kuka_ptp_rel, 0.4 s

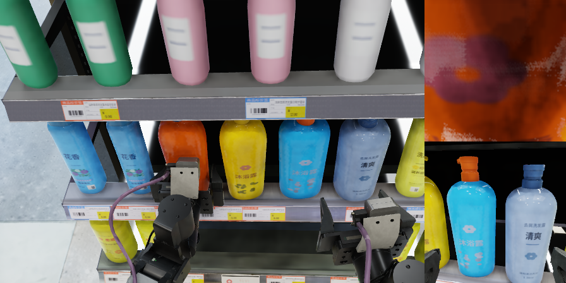R joints 67 29 50 -13 57 -8, 191 -138 434, 98 17 8, 17 -99 1, 90. L joints -23 54 37 14 -23 0, 342 156 325, 100 0 -4, 0 -100 -2, 90. Camera -246 5 1077, 66 11 -74, 7 -99 -8

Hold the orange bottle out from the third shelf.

L: PTP_REL {A1 0.04, A2 0.13, A3 0.29, A4 -0.25, A5 0.00, A6 0.14}
